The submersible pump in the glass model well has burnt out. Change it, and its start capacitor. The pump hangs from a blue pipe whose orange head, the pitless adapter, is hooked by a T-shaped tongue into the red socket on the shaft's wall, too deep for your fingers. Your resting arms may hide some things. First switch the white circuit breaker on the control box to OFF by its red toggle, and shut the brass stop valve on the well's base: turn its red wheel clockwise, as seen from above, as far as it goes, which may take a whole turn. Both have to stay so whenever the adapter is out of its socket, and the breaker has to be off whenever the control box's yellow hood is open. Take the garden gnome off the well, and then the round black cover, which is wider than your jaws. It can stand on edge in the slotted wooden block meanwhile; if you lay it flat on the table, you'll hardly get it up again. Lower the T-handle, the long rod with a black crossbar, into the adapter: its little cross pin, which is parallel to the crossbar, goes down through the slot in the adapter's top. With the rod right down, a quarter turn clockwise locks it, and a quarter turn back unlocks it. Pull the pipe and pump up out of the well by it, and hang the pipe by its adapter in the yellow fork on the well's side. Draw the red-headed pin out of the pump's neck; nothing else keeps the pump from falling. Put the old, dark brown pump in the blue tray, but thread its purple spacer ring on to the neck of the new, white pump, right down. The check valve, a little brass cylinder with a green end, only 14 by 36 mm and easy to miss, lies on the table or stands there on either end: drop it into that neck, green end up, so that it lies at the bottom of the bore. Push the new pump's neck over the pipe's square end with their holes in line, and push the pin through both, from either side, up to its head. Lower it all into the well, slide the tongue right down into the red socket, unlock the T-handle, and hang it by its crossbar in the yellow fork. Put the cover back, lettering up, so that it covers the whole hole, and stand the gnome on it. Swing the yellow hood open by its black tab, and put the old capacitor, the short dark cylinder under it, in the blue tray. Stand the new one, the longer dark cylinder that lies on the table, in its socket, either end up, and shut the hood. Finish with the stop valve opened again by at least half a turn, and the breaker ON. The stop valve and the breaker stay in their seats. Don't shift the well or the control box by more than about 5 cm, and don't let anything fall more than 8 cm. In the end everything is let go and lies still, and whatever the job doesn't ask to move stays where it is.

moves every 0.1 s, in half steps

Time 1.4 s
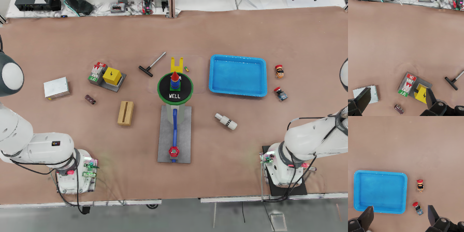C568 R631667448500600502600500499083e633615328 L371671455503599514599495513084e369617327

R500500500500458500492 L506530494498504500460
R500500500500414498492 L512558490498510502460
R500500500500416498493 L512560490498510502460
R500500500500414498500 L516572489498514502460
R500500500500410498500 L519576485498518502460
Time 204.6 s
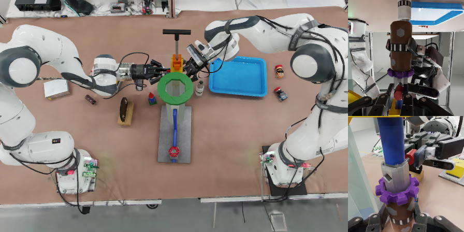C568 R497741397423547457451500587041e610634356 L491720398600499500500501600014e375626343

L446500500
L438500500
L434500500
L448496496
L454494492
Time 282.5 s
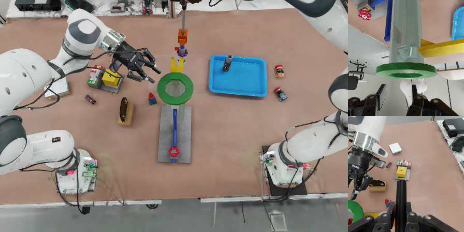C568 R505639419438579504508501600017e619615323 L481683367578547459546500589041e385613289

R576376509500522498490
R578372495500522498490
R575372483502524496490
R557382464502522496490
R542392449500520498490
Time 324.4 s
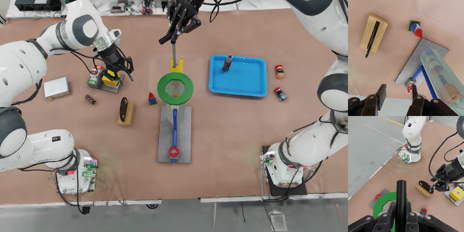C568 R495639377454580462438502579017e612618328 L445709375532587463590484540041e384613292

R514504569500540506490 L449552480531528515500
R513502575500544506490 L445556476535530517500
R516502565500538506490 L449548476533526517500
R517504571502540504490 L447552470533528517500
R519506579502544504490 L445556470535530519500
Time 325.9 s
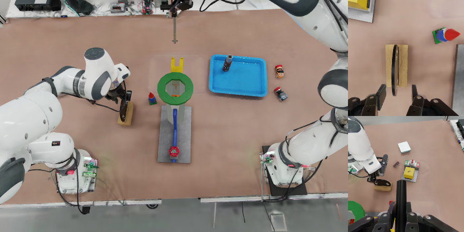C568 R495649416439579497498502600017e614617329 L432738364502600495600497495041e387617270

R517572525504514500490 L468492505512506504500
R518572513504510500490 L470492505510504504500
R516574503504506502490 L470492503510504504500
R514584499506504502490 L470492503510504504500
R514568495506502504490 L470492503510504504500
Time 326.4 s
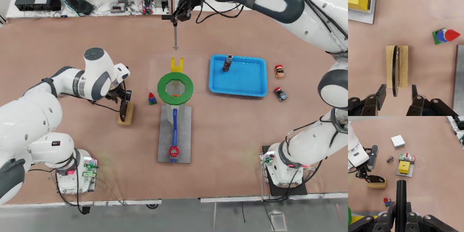C568 R496664419441581500503503600017e614617329 L432738364502600496600497494041e387618269

R514570493506500504490 L470492503510504504500
R514572491506500506490 L470492503510504504500
R514582493504500506490 L474492503508504504500
R514564493504500506490 L480490503508502504500
R514568493504500506490 L490488504506500502500e507514472
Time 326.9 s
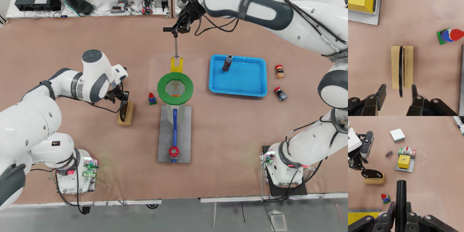C568 R496679418441581499503503600017e614617329 L429738364500600498600499493041e387619267

R510572494506500506490 L496490504
R510584496506502506490 L500492502
R508568498506502506490 L502494500
R508568494506502506490 L502496500
R508560490506502506490 L502496500
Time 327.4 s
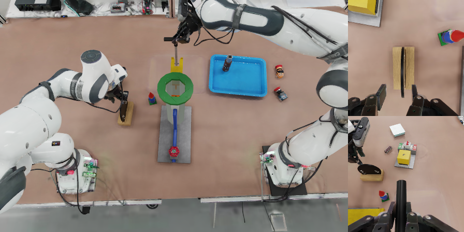C568 R496692417440580499503503600017e613618329 L428738365500600499600500492041e387620265

R510556488506502504490 L502496500
R510552488506502504490 L502496500
R512538492506502504490 L502496500
R510524488506500504490 L502496500
R513514486506502504490
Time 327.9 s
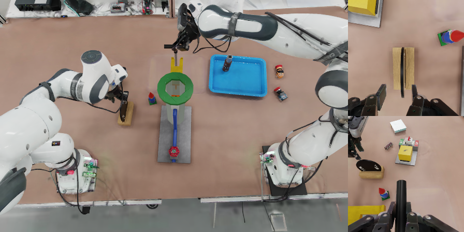C568 R496700415441580499502503600017e612618330 L428738365500600500600500492041e387620265

R511508482506502504490
R513506482506502506490
R515506481506502504490
R519504481506502504490
R521502479506502504490
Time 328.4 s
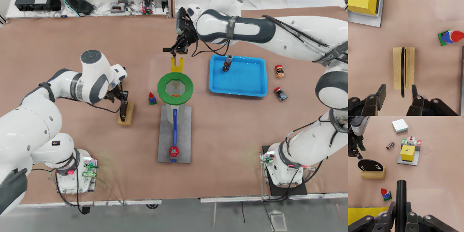C568 R494702412440580498502503600017e612618329 L428737364500600500600500493041e388620264

R523498483506502504490
R524494489506502504490
R524492493506502504490
R524490493508504504490
R524490493508504504490
R526492493506502504490
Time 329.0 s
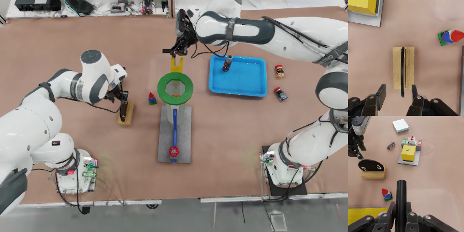C568 R494703411440580498502503600017e612618329 L428737364500600500600500493041e388620264

R526492493506502504490
R526492493506502504490
R526492493506502504490
R526492493506502504490
R526492493506502504490
R526492495506502504490
R526492495506502504490
R526494493506502502490
R526498495
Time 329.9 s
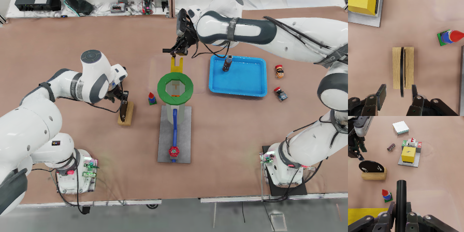C568 R494702410439579499502503600017e613617328 L428737364500600500600500493041e388620264

R524500497
R522502497
R522502497
R522500497
R520500497
R520500497
R520500497
R520500497
R520500497
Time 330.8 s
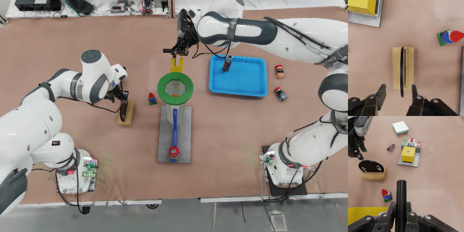C568 R495702410439579500502502600017e613617327 L428737365500600500600500493041e388620264

R520500497
R516498497
R508498498
hold
hold
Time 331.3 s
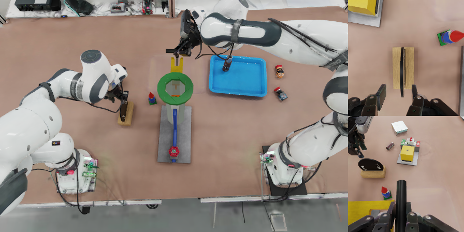C568 R498701410439579501503500600017e615616325 L428737365500600500600500493041e388620264

R494502502
R494504504
R494504504
R494504504
R496504504
R496504504
R496504504
R496502496 L500520500
R497502486 L500540500
R497502478 L502558500
R499502472500500498490 L502572502
R501498476 L502560502
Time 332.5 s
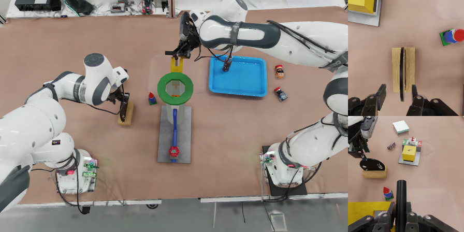C568 R497702407439579501502501600017e615616324 L428743364499600500600501492041e389619267

R503496476 L502558500
R505494478 L502550502
R505496478 L502548502
R505496482 L502538500
R503496480 L502528500
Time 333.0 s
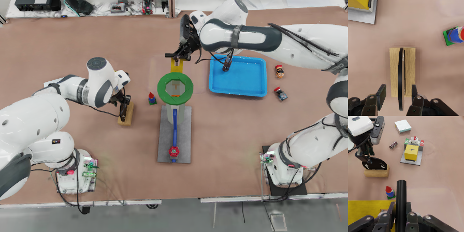C568 R497702404439579501502500600017e616615322 L428749365499600499600500492041e390617274

R503496478 L502520500
R501496476 L500516500
R501502478 L500514500
R501506482 L500514500
R501510486 L500514500
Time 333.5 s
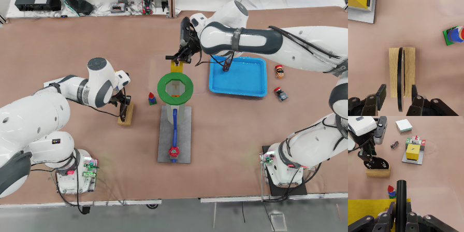C568 R498703402439579501502500600017e616615321 L428750365500600499600500492041e390617275

R500508488 L500514500
R498502492 L500512498
R498498492 L500508498
R496494494 L502504498
R496494494 L504502498
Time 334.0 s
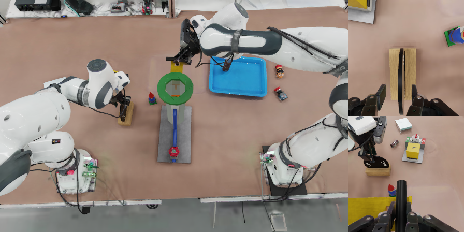C568 R498705401439580501503500600017e616615321 L428751365500600499600500492041e390616276

R496494494
R496494494
R496494494
R498496494
R500496496
hold
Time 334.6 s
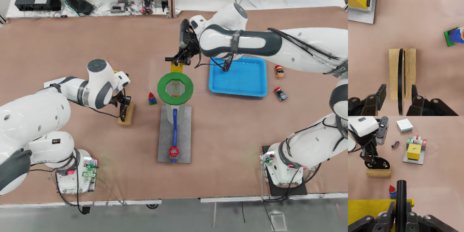C568 R497704400439579501502500600017e616615321 L428751365500600499600500492041e390616277

R504500502
R504500502
R504500502
R504500502
R506500502
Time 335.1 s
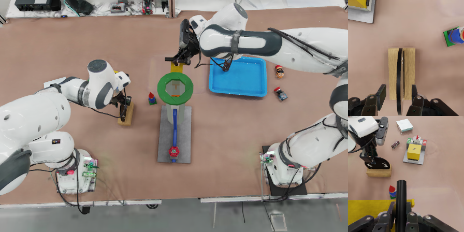C568 R497704400439579501502500600017e616615321 L429751364500600500600500493041e390616277

R504500502
R504500502
R504500502
R504500502
R504500502498502498514 L498498500500500500460
R504500500498502498513 L498498500500500500460
R502500500500502498513 L498498500500500500462
R502500498500500498506 L498498500500500500477
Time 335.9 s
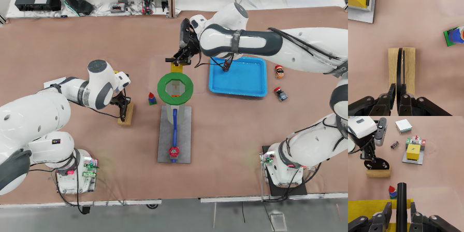C568 R497703401439579502503500600030e616615321 L429751364500600500600500493008e390616277

R502502500 L498498500500500500491
R504504500 L498498500500500500494
R504506500 L500498500500500500494
R504506500 L500498500500500500494
R504506500
R504506500
R504506500
R504506500
R524478503 L500462502
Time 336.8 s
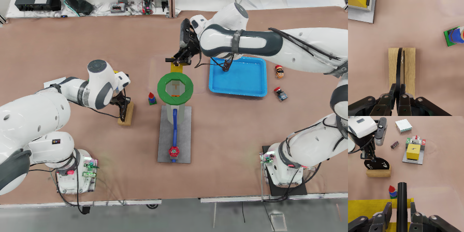C568 R498703401439579502503500600030e617615320 L428751364500600499600500493006e389616276

R546450506 L500426502
R563440518 L504398504500502496494
R577438529500500496500 L508376512502504492494
R581446539 L509368516504506488494
R559468530 L509396514506506490494
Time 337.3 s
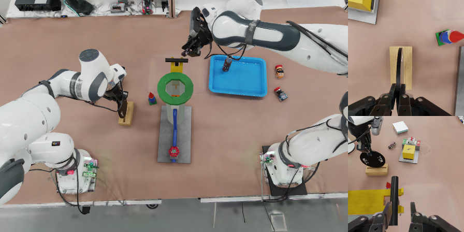C568 R508693406439579503505500600030e622613316 L429738365506600497600494495006e386618269

R551490542498500496500 L511402514503508484494
R546506556498500494500 L513406515499508478494
R547514572498500494500 L515400517495508472494
R541526584 L517392521495508468494
R529536593500498496500 L519388523495510466494
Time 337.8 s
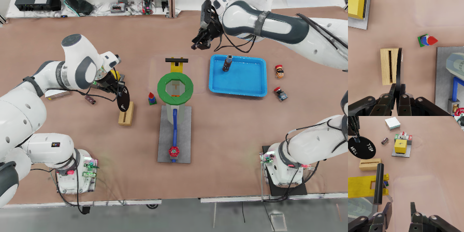C568 R519694415441581505509500600030e623613317 L433723368521597494597478494006e382619265

R516548597500496496500 L519388521497510466494
R499564594500496494500 L521386521497510466494
R487576592500496494500 L521386519497508466494e476496503
R479584587500496496500 L521386519495508466494
R469590581 L521388519495508464494
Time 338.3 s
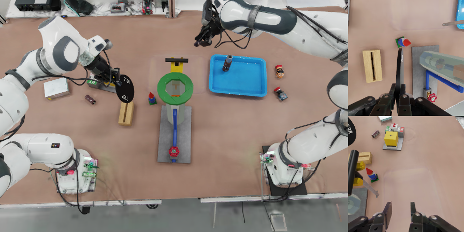C568 R522705426444582505511502599030e619616327 L436705372542590490590457494006e377618266

R463594577502496496500 L523390521495510464494
R459596571 L523392523495510464494
R462568557 L517420521497508476494
R458570553504498498500 L517422523495508476494
R454574550 L521418525493508472494
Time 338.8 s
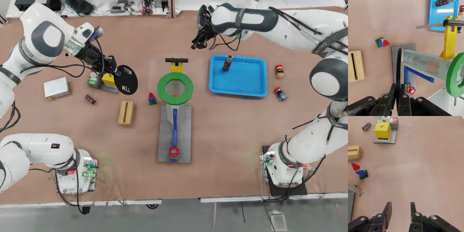C568 R519719434446584505512502599030e613621338 L440690374558580487580441494006e374617267

R450584552504498498500 L523406529493510466494
R448596554 L523404533493510464494
R448604558504498498500 L525408533493512464494
R448604560 L527416531493512464494
R454578548 L537428523492512458494
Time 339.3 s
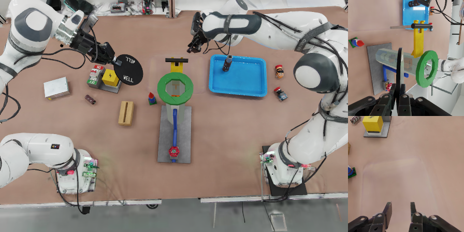C568 R515734440447585506514502599030e607627346 L444675376574564482565424496006e372615273

R461550537 L545438518492514454494
R469526527 L556458508492514450494
R473510521 L560474502494516448494
R477508517 L564498494494516446494
R479510515 L565516486494514446494
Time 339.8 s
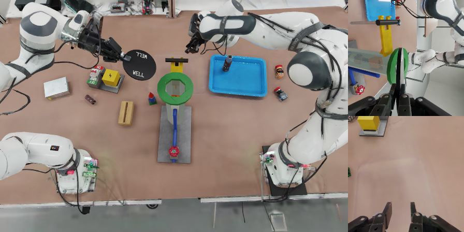C568 R513737442447585506514502599030e605630349 L456669376589537473537407497006e370613282

R480512513 L567528482494514444494
R480514513 L567530478494514444494
R480514513 L567534478494512450494
R480514513 L565536482496510456494
R480514513 L550528490497508466494
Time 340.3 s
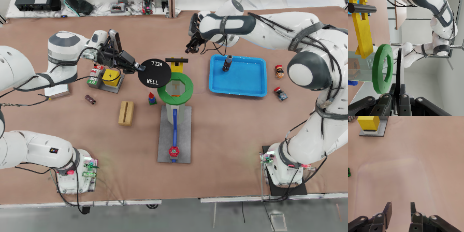C568 R513737442447585506514502599030e605630350 L469678370594508466509400501006e372611296

R480514513 L542524492501506476494
R482514513 L536518495503504484494
R487512514 L532514495504502490494
R494510512 L522504497504502492494
R500504508 L520504499504500494494
